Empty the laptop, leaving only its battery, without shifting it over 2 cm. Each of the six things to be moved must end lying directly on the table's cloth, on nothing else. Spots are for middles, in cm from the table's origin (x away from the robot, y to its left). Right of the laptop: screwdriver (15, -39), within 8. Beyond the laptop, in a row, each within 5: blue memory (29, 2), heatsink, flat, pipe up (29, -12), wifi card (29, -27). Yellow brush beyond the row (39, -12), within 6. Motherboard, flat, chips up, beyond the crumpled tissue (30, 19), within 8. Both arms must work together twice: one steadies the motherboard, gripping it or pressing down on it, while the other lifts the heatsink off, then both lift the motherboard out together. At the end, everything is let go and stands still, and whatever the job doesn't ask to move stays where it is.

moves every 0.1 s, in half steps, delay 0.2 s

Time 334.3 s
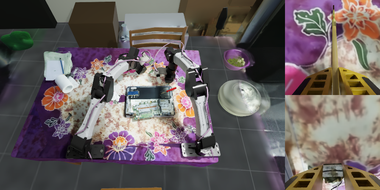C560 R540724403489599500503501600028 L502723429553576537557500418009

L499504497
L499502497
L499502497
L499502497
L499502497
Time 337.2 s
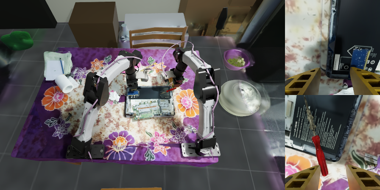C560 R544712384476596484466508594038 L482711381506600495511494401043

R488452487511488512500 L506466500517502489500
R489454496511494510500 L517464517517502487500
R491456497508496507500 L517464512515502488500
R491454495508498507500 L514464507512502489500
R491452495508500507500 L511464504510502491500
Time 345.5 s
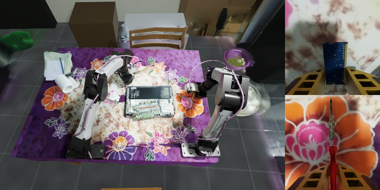C560 R577722368466594499501502600013 L471724401506600503556499417029

R501508503 L489500502
R501508503 L489500502
R501508503 L489498502
R501508503 L489500502
R501508503 L489500502
R501508503503498499534 L489500502501498503530
R501508503503498499534 L489500502501498503530
R502504501501500498524 L487500502501498503521
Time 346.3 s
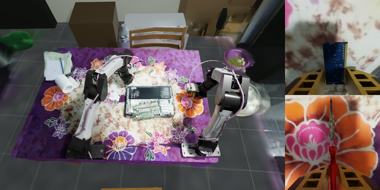C560 R577722369465594499500501600017 L471724401507600503556499417033

R502494501 L489498496
R502492501 L489500496
R502492501 L489498494
R502492501 L489500494
R504482501 L491486497501498503500
R506472502 L491470501504498501500
R510448501 L494438506511498498500
R515426501 L496404511518498496500
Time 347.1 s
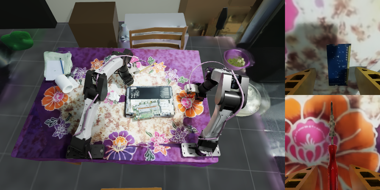C560 R577724369465594500500500600045 L471724403507600505556500417058

R501410492501498503500 L504382495520504490500
R483404483501496509500 L513364481520508486500
R441410462497492520500 L533362444519520475500
R408414448496488530500 L553372417521530465500
R370434437494484542500 L569402382520542456500
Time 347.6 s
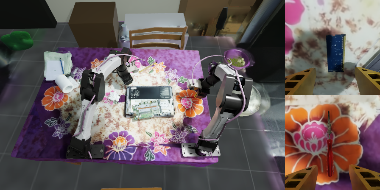C560 R578712370465594501500499600045 L470717400509599508556502417058

R343452427493482550500 L593422370525552447500
R329470418491484556500 L606436363528558440500
R328476422492486559500 L610438369529558436500
R329476433496492554500 L610440376530550440500
R329476444500494547500 L609442377529542447500
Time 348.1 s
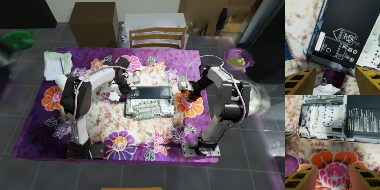C560 R554704357445583491488502599045 L477710371531595506535494407058

R355482461503500535500 L596450398525528460500
R382488475504506525500 L581456421520516469500
R430488499505510517500 L556454469515504476500
R462486510504510512500 L536454494511498481500
R479482516502508511500 L525452509510498484500
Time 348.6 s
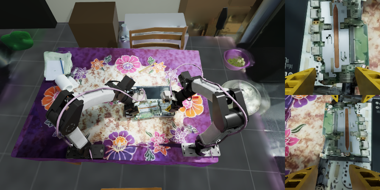C560 R527705343432572484480502598045 L491710346550587503512496401058

R486484510503506510500 L521454507509500486500
R488484504501504509500 L515456505508500488500
R489484502501502509500 L515456505508500488500
R492486499502500507500 L513460505508500490500
R494490498 L511472504505500491500
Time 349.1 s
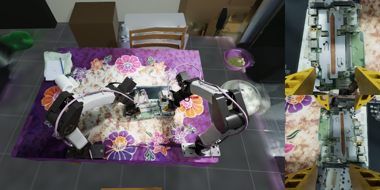C560 R525704345430570488484501599045 L493709346553585505514498401058

R497496497 L508486501
L506494500
L504496499
L504496499
L504496501
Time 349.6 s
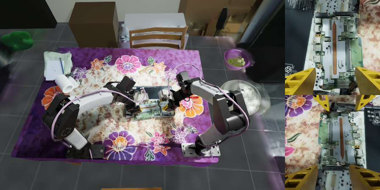C560 R524703345428568489485500599045 L494705346556583508514500401058

L504496501
L504496501
hold
hold
hold
hold
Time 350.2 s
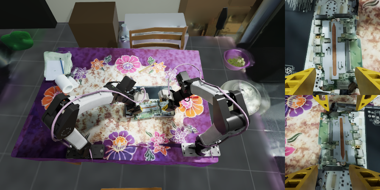C560 R524703345428568488484500599045 L495704346557582508514500401058

R500520500 L500516500
R500534500 L502530501
R500542500 L501540498
R499542504 L498552495497502503500
R497538508 L493560491494502506500
R497532508 L491558488494502506500
R498530506 L489554488494502506500
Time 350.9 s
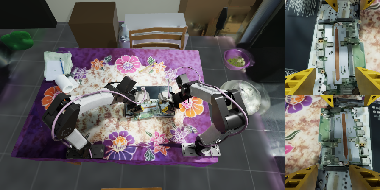C560 R524708344428568488484500599045 L496705348559580510514503401058

R499530504 L489552488494502506500
R499530504 L489552490494502506500
R501530504 L488556487494502506500
R501526504 L488552487494502506500
R501520503 L488544487495502507500
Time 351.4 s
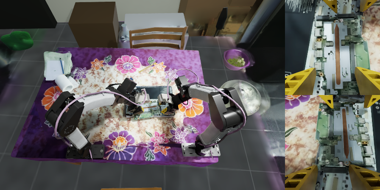C560 R523711344428568489484499599045 L497709348559580510513502401058

R501516503 L487538489495500507500
R502514501 L487536489495500507500
R502514501 L486536486493500508500
R503514499 L486536486493502508500
R503512499 L488532487493502508500
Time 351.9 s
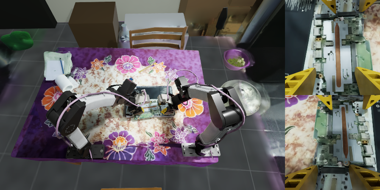C560 R523713345428568489484498599045 L497711348560580510513503401058

R502506501 L490522492495500507500
L493510495
L496502499
hold
hold
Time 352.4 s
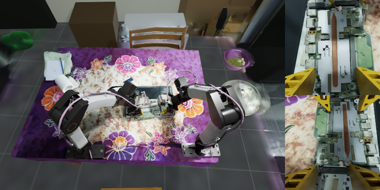C560 R523714344428568488484500599045 L495715346557582508513500401058

hold
R501500503500500500481 L498500499502500501477
R501500503500500500481 L497500501502500501477
R500500500500500500489 L499500502502500501487
R500500500500500500490 L499500502502500501493
R500500500500500500490 L499500502500500500493
L499500502500500500493
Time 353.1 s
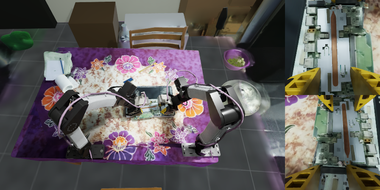C560 R523714344428568488484500599037 L495715346557582507513500401043

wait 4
L500484500
L500468500
L501444515
L503422529501502498490
L508424560504504495490
L509440582504506495490
L505466587501506496490
L505492580496510499490
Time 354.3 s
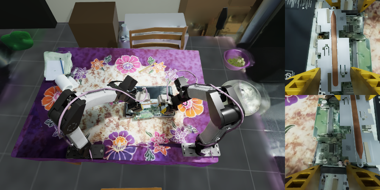C560 R523714344428568488484500599037 L496707351556583508512501401043

L506500574494512498490
L509494577495512496490
L511490582496512492490
L511490582496512492490
L511492578496512494490
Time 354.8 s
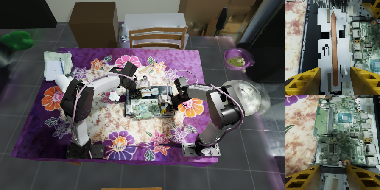C560 R523714344428568488484500599037 L497707370554584507509502400043

L509498577496512494490
L507502575496512494490
L506506574494510494490
L505520570493510495490
L504530565491508495490
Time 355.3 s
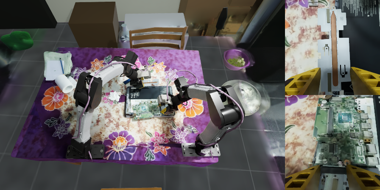C560 R523714344428568488484500599037 L499708389555584505504504400043

L504534554491508495490
L501526532491506495490
L500524517491506495490
L502522511492504493490
L506522513494502492490
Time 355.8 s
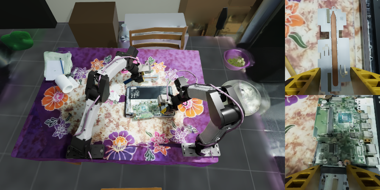C560 R523714344428568488484500599037 L499715403554584503501503400043

L504524512494502492490
L502520513496500492490
L504512514497500490490
L502508511499500491490
L504506512500500489490
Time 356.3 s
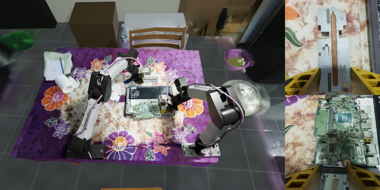C560 R523714344428568488484500599037 L499721404553585500500501400043

L507508511500500489490
L506516508499500491490
L502516505497500490490
L501516503494500492490
L500514500494500492490
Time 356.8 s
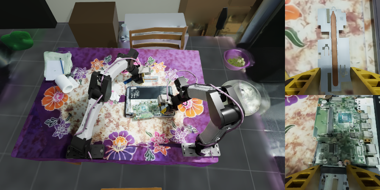C560 R523714344428568488484500599037 L500722405554584502500502400043

L502510501494500492490
L502508501494500492490
L500508500494500492490
L500506500496500494490
hold
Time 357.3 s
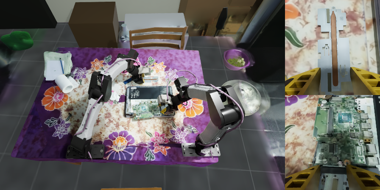C560 R523714344428568488484500599037 L500723405555583501500502400043

hold
hold
hold
L501502498500500500522
L500502500500500500522
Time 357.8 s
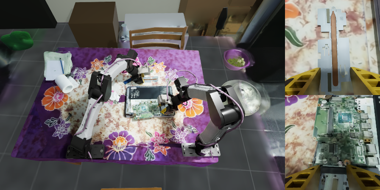C560 R523714344428568488484500599037 L500723405557582500500500400043

L501502498500500500515
hold
hold
hold
L499488502502500501500
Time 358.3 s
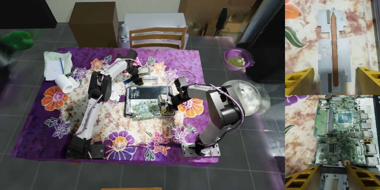C560 R523714344428568488484500599037 L500724405558582500500501400063

L501474504504500499500
L501440509511500498500
L504406514517500493500
L502384494516498497500
L500364477515496499500
L492362432511492504500
L487374400507488509500
L487410362504484514500
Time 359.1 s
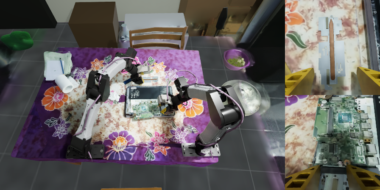C560 R523714344428568488484500599037 L499716403558581502500502400063

L493436353505482517500
L489458352504480518500
L484464359507476517500
L482468364510476514500
L480472364511476510500
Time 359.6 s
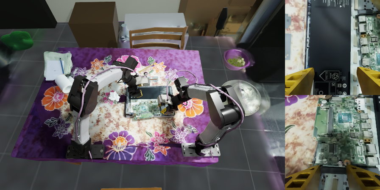C560 R523714344428568488484500599037 L494707369547588498505495400063

L487478393513480505500
L493486423513484498500
L500484475514486496500
L503480503514488496500
L510472520515490495500
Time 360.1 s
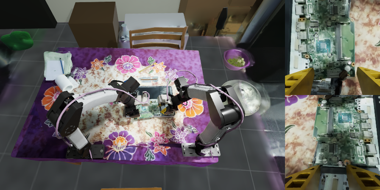C560 R523714344428568488484500599037 L490708340539592499511494401063

L509470518515492495500
L506472513512494496500
L505472510512496496500
L506474508510498495500
L504484508508498496500
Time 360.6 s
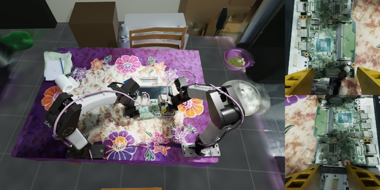C560 R523714344428568488484500599037 L490708341540592503515497401063

L502494505
hold
hold
hold
L501518498498502499531
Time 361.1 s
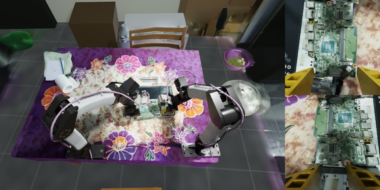C560 R523714344428568488484500599037 L491705342541591508517501401063

L501534498498502499531
L501532498497502501517
L503536499
L504538501
L503544499
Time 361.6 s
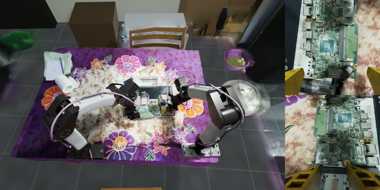C560 R523714344428568488484500599037 L490708342542591508517501401094

L501538496
L503532499
L504528499
L501534498
L499536497
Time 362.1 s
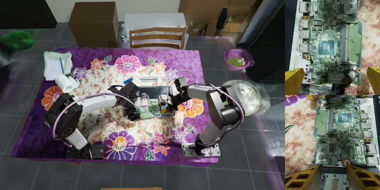C560 R523714344428568488484500599037 L491712342542590508517501401094

L499536497
L501530498
L501524498
L499520497
L499520496
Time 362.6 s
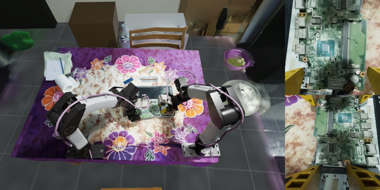C560 R523714344428568488484500599037 L491715342542590509517502401094

L498520495
L496516494
L498510495
hold
hold
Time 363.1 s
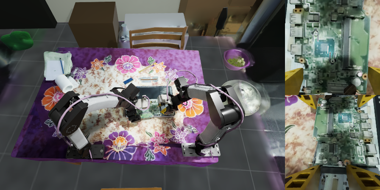C560 R523714344428568488484500599037 L491717342541591507517501401094

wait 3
L500500500501502498482
L500500500500502500482
L500500500500502500489
L500500500500502500489
L500500500500502500490
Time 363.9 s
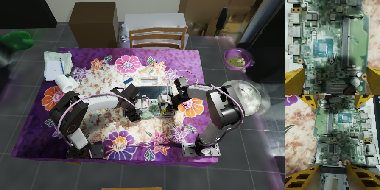C560 R523714344428568488484500599037 L491717342541591507516500401087

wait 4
R500490500 L500490500
R500482500 L500480500
R500458500 L500458500
R499434502 L500434500
R481414517 L481414519
R461402533506502502490 L458404534
R441426547505504504490 L440426544506506500490
R432454548503506503490 L429454549504508501490
R430480547499506504490 L428478547502508501490
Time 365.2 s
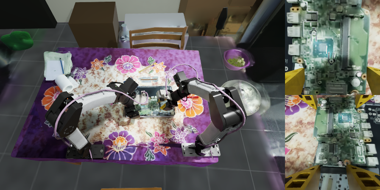C560 R520705348429569488484501599037 L488708345541591506516499401087

R427490550501506504490 L427488550501508503490
R427492555501508503490 L427492555501508503490
R431492556503510503490 L431492558504510501490
R431490558504510501490 L430490560504510501490
R431490558503510503490 L429490562506510502490
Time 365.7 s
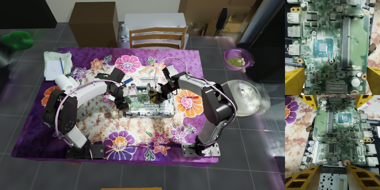C560 R507703357428569490487502599037 L474706355542591504513498401087

R431490558503510503490 L431490563506510502490
R429490557503510503490 L429490562506510502490
R429490557503510503490 L427490561503510503490
R429490556504510501490 L428490559503510503490
R429490556504510501490 L428490559503510503490
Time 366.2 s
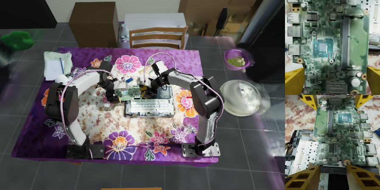C560 R493704368428569493492501600037 L461707368543590502508499400087

R427490555504510501490 L427492557503510503490
R428490553501508503490 L427492555503510503490
R428492553501508503490 L427492555501510503490
R427492550501508503490 L428492553501510503490
R429490549499510502490 L429492551499510502490
